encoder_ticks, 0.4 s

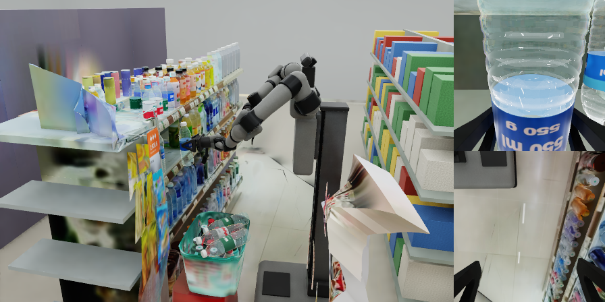R joints -54 74 -74 -142 -6 58 -58, 294 -179 82, -3 1 -100, 100 0 -3, 89. L joints -56 26 -90 -87 -116 29 -57, 567 3 126, 99 -8 -14, 8 100 0, 60. Camera 97 1851 779, 13 -93 -34, -99 -14 0
1437,2885,1201,428,1984,2712,1383,89,1416,2340,1021,1053,729,2380,1401,60

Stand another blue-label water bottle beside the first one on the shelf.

1437,2885,1201,428,1984,2712,1383,89,1442,2218,1077,1268,741,2409,1508,19
